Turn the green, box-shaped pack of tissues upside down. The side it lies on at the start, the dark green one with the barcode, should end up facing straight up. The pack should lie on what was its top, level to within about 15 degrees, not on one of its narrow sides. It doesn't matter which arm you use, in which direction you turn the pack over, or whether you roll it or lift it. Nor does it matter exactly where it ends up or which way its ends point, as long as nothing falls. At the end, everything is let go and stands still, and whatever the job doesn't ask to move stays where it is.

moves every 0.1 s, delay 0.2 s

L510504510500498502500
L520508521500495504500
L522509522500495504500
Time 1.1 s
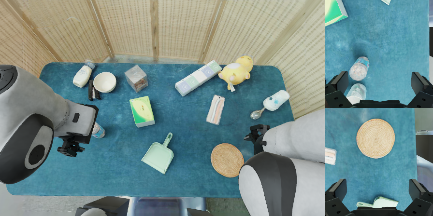C568 R569634266500600502487502401085e552551147 L443636281500600499488499401085e430550164

L528513528499495504500
L531516531498494503500
L534518535498494503500
L529515529498495502500
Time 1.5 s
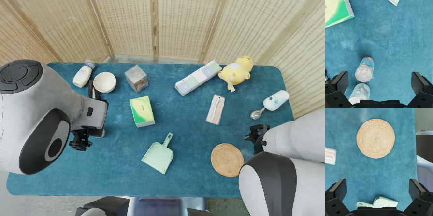C568 R569634266500600502487502401085e552551147 L448638286496600500492500400085e432548170

L530517530498495503500
L531518531498494503500
L533520534499494504500
L526517529499495503500
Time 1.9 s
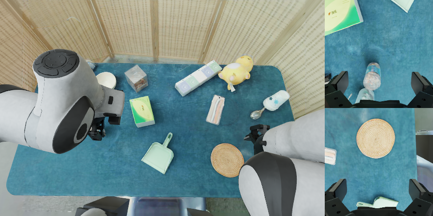C568 R569634266500600502487502401085e552551147 L457642295493600499498499400085e435544184

L525520530499495504500
L525522531499495504500
L528525534499494505500
L523521528499495504500
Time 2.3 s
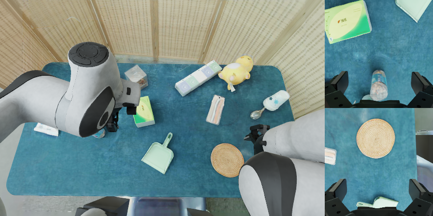C568 R569634266500600502487502401085e552551147 L464646302491600498502498400085e437542194

L524525529499495504500
L525528530500495504500
L527531532500494505500
L523526526500496504500
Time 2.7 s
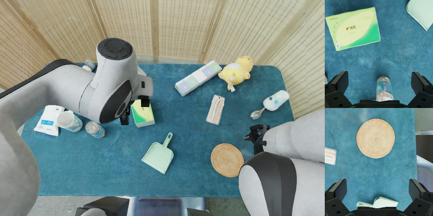C568 R569634266500600502487502401085e552551147 L470652309488599497507498400085e440543207

L523530526500496504500
L523533526500495504500
L525537528500494504500
L521531523500495503500
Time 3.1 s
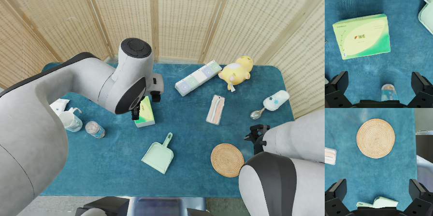C568 R569634266500600502487502401085e552551147 L476659315484599497511498401085e442545219

L520535522500495504500
L519538521500495504500
L518539521500495504500
L517536519500496503500
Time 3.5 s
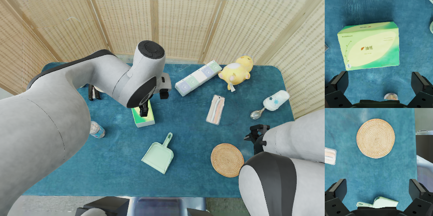C568 R569634266500600502487502401085e552551147 L481668321481598495516498401085e444549230

L513533516500496503500
L510529514501496503500
L507524512501496503500
L505521510501497503500
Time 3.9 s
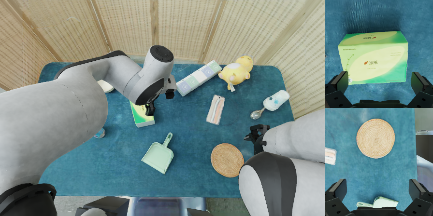C568 R569634266500600502487502401085e552551147 L485677324479597494520498402085e447554240

L504517509501498503500
L504515508501498503500
L503514508501498502500
L503514507501498502500
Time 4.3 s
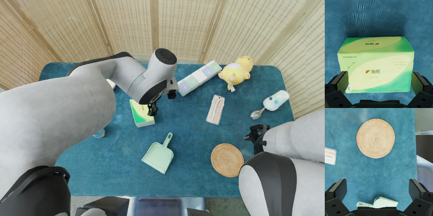C568 R569634266500600502487502401085e552551147 L487683326477597493523498403085e449557244

L503515507501498502500
L502512506
L502510506
L501507506
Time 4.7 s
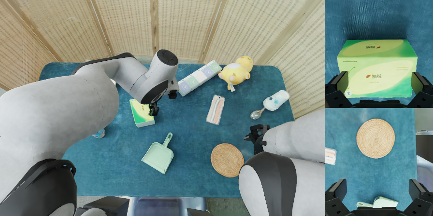C568 R569634266500600502487502401085e552551147 L487685327476597492525498403085e449558246

L501505505
L501505505
L501505504
L501505503
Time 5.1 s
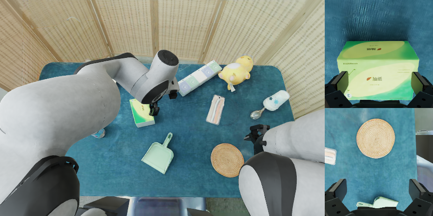C568 R569634266500600502487502401085e552551147 L488686327476597492525498403085e450559247

L501504502
L500502502
hold
hold
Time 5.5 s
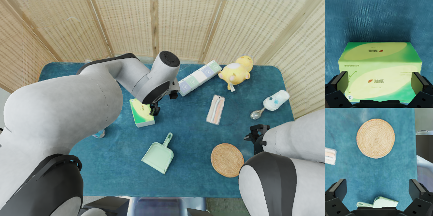C568 R569634266500600502487502401085e552551147 L488687328475597493525499403085e450560248

hold
hold
hold
hold
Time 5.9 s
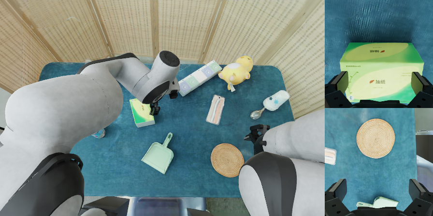C568 R569634266500600502487502401085e552551147 L488687328475597493525500403085e451560248

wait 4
L500510498
L500520497
L500525497
L500526497
L500525497
L500522497
L500516498
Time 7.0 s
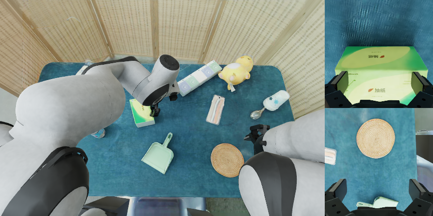C568 R569634266500600502487502401085e552551147 L488693328475597493525499403085e451562251

L501513498
L503512499
L504512499
L507512500
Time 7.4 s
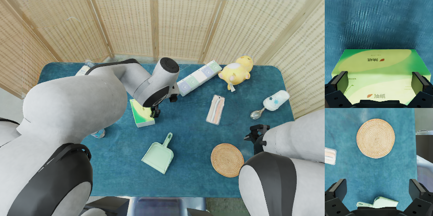C568 R569634266500600502487502401085e552551147 L488695328475597493525500403085e452563252

L510513501
L514513502
L517513503
L519514503
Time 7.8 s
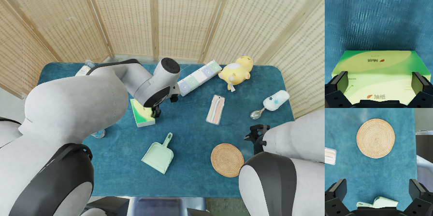C568 R569634266500600502487502401085e552551147 L489695328475597494525500403085e452564252

L519515503
L518515503
L517516503
L518518504498498501500
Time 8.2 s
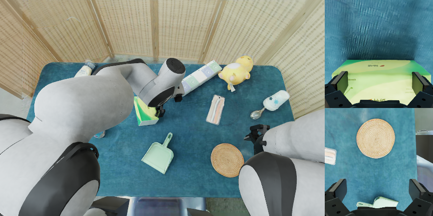C568 R569634266500600502487502401085e552551147 L494696330476597495524501403085e454565253

L520520504498498502500
L513525502498498502500
L505530500497498502500
L503523501497499502500
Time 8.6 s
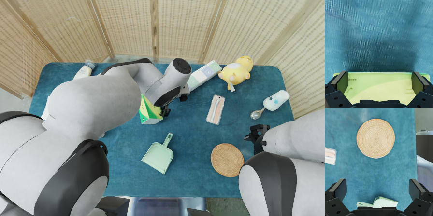C568 R569634266500600502487502401085e552551147 L500698331476597496524501403085e457568255

L505512503
L508489506
L509469506
L505454503
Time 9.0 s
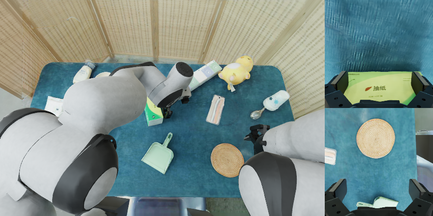C568 R569634266500600502487502401085e552551147 L502704331476597493525500403085e459572258

L500444498
L491447492
L484454488
L485471486497500499500
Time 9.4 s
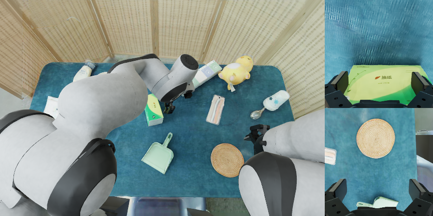C568 R569634266500600502487502401085e552551147 L504694334474597495526502403085e459570256

L487485485496500499500
L490495485496500499500
L493499486496501499500
L494499487496501499500
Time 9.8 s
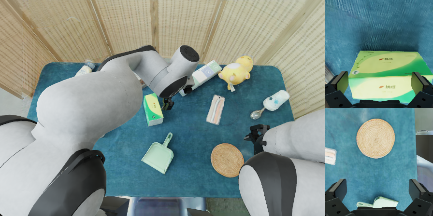C568 R569634266500600502487502401085e552551147 L501685334474596496526504404085e457565252

L495498489496501498500
L496496491497501498500
L497495494
L499496496
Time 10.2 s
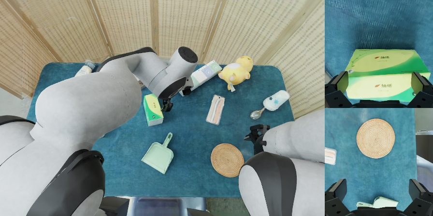C568 R569634266500600502487502401085e552551147 L500686332474596494526501403085e456564251

L500498497
L501500498
L501501500
L501502501
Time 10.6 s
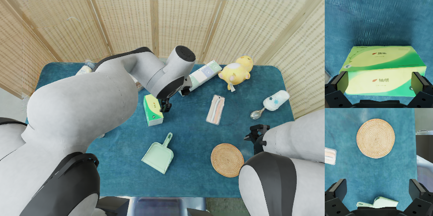C568 R569634266500600502487502401085e552551147 L500684331475597493525500403085e455563250

L501502502
L501502502
L501502502
L501502502
L501502502
L501502502
L501501502
L495506497
L489510493
L490514493
L493517496
L497518499
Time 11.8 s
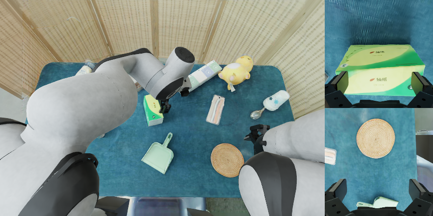C568 R569634266500600502487502401085e552551147 L498686329475596492526498403085e455563250

L499519501
L500516502
L500515502
L502513503
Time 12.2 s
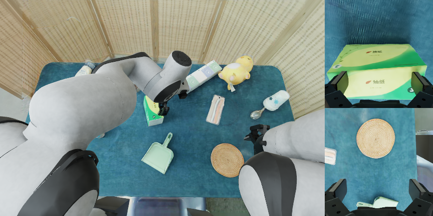C568 R569634266500600502487502401085e552551147 L497689328475597491526498403085e455563251

L504512503
L508513504
L512513505
L517514506
L522514508
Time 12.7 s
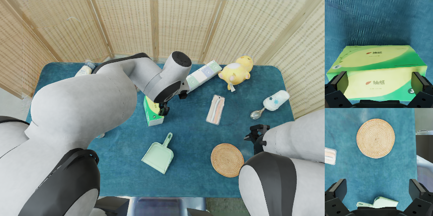C568 R569634266500600502487502401085e552551147 L498689328476597492525498403085e455564251

L526515509
L527516509
L528516509
L528517509501498503500
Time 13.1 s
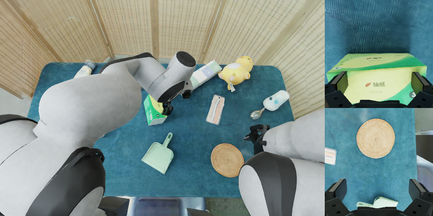C568 R569634266500600502487502401085e552551147 L503690330477597493524499403085e457566253

L528520509500498503500
L527522509500498503500
L520529508500498503500
L512534507501498503500
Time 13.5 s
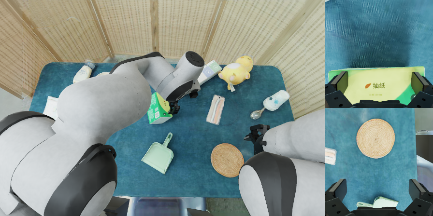C568 R569634266500600502487502401085e552551147 L511692331477597493524499403085e460570255

L505535506501498503500
L501532507502499503500
L507516511504499502500
L513500514505499502500
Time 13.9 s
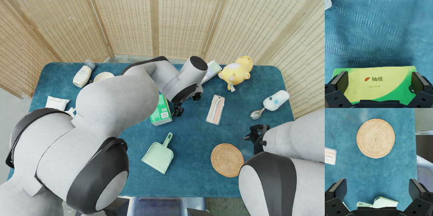C568 R569634266500600502487502401085e552551147 L514702330477597489525495403085e464576259

L515475515505499502500
L515456513505500503500
L508440509504499503500
L502429504503499503500
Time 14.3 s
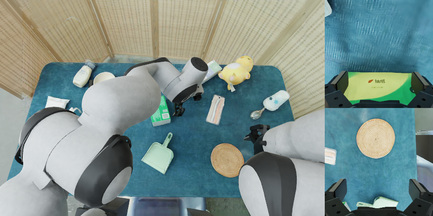C568 R569634266500600502487502401085e552551147 L517701333477597490525496403085e464577260

L495425499
L490426496
L492448495
L494470495
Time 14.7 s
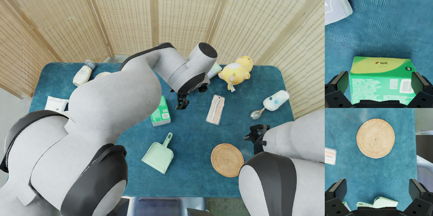C568 R569634266500600502487502401085e552551147 L517683335475597492526499404085e463572256

L495490495
L496500495
L496503495
L497501497
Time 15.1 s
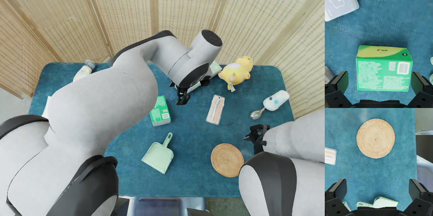C568 R569634266500600502487502401085e552551147 L516672335475597493526500404085e462567252

L498498499
L499496501
L500496501
L500497501
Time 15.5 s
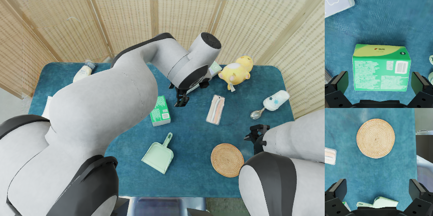C568 R569634266500600502487502401085e552551147 L516674333474596492526499403085e462567252

L500498500
hold
hold
hold
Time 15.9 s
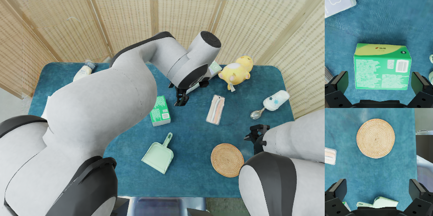C568 R569634266500600502487502401085e552551147 L515673334475596493526499403085e462566251

L502501501
hold
hold
hold
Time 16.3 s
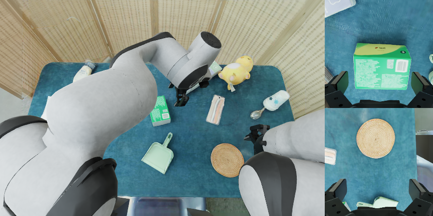C568 R569634266500600502487502401085e552551147 L515673333474596493526500403085e462566251

hold
hold
hold
hold
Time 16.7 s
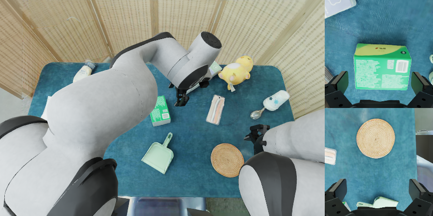C568 R569634266500600502487502401085e552551147 L516673333474596493526500403085e462566251

hold
hold
hold
hold
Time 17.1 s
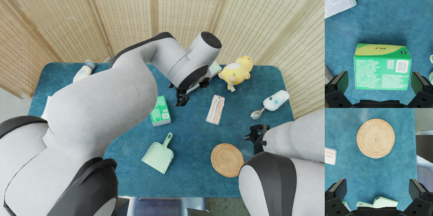C568 R569634266500600502487502401085e552551147 L516673334474596493526500403085e462566251

hold
hold
hold
hold
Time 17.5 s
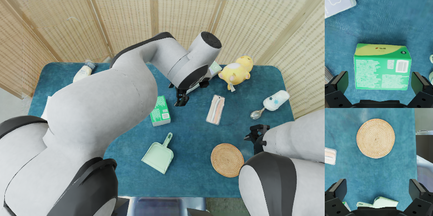C568 R569634266500600502487502401085e552551147 L516673334474596493526500403085e462566251

done
